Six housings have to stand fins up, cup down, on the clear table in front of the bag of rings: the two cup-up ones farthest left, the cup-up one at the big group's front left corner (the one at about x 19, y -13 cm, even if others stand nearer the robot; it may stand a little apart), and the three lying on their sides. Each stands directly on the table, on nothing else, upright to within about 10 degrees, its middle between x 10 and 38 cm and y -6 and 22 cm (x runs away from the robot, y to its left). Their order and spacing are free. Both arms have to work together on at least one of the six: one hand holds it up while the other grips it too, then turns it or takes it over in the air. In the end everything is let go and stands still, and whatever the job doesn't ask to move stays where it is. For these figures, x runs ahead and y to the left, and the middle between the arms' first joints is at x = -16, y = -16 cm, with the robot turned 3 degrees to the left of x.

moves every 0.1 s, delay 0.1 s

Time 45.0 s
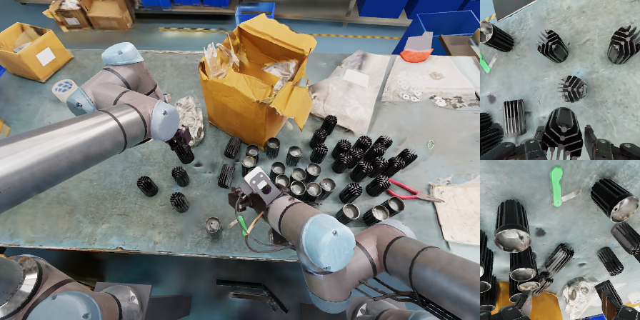C561 R507650313461570560408473472084 L453659351518597486409522535048

R617550480461529476500 L504550513511497516490
R607544481464526479500 L503547507506498509490
R597539483467524481500 L502542503503499504490
R574529486475518486500 L501530501
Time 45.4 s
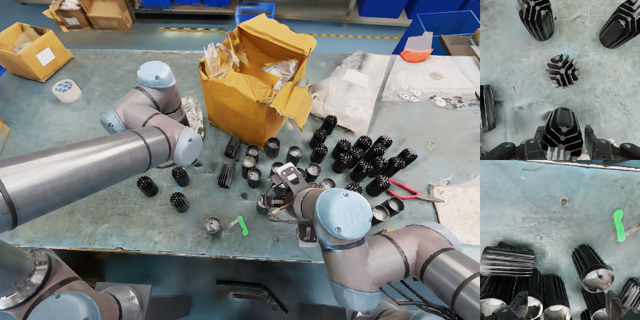C561 R535663308489591539401487502087 L454670355501600498406502533048

R554520490482513489500 L501520500
R533512494489508493500 L500512500
R519507496493504496500 L500506500
R509504498496502498500 L500503500
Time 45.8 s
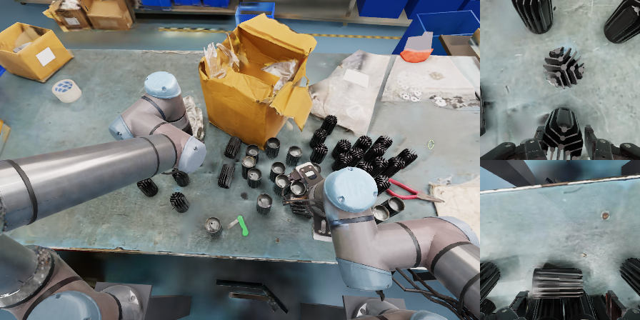C561 R549668305502597523401498516087 L454676356500600499406500533048

R504502499
hold
hold
hold
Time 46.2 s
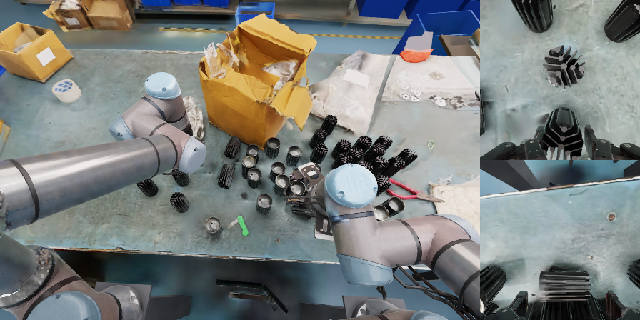C561 R551669305503598520401499517087 L454676356500600500406500533048

hold
hold
hold
R501501501 L500500499500500500518
R502503503501498500500 L500500499500500500518
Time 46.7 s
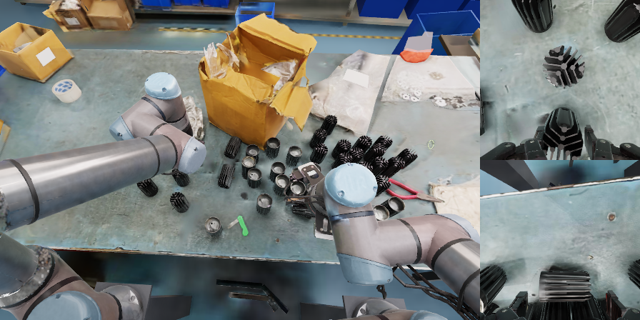C561 R551669305503598520401500517087 L454676356500600500406500533048

R502511505 L500500499500500500518
R503519507501497500500 L500500499500500500518
R503530508 L500492499500500500517
R502538509 L500483499
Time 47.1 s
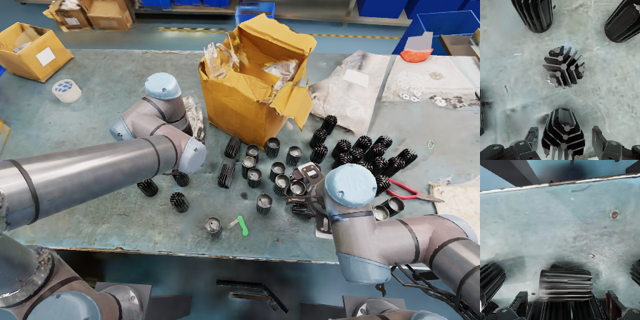C561 R552671306503598521401500516087 L454676356500600500406500533065

R502541509 L500468500
R501540508 L501454501
R501532506 L501456501
R501523504 L501462501
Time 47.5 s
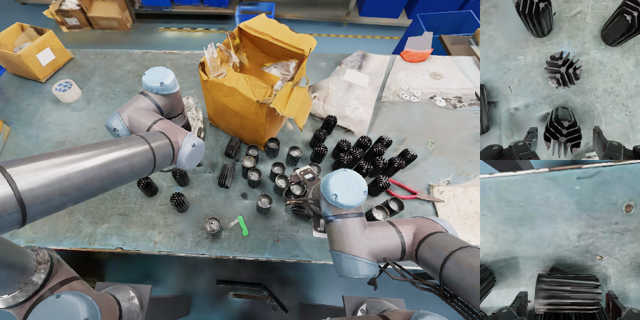C561 R552680308503598521401500514087 L454670355500600499406500533066

R500514502500500500460 L501474500
R500507500500500500460 L501483500
R500503499500500500460 L501490500
L500494501
